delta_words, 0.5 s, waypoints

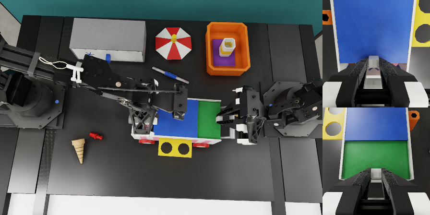R 183 648 137, -71 70 5, 7 0 100, 16. L -14 647 150, 27 96 -3, -7 -1 -100, 16. Camera 791, 1 97 26, 100 -1 0

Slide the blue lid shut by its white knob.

R close 16 L left 42 down 1 away 2 tipleft 1 close 16
